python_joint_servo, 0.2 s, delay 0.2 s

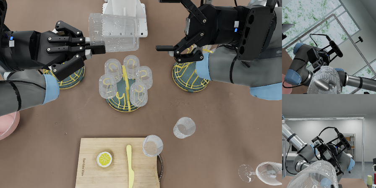R joints 61 -33 56 43 130 52, 595 -65 514, -5 100 0, 100 5 -1, 8. L joints -60 -143 -68 -213 -127 -104, 565 53 542, -2 -100 -1, -57 0 82, 88. Camera 834 -16 815, -40 9 -91, 7 100 7
right.servo_j([1.062, -0.580, 0.972, 0.752, 2.273, 0.899])
right.gripper.move(0.008)
left.servo_j([-1.042, -2.497, -1.183, -3.726, -2.215, -1.822])
left.gripper.move(0.088)

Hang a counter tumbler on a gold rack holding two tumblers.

right.gripper.move(0.000)
left.servo_j([-0.998, -2.517, -1.145, -3.715, -2.195, -1.774])
left.gripper.move(0.087)
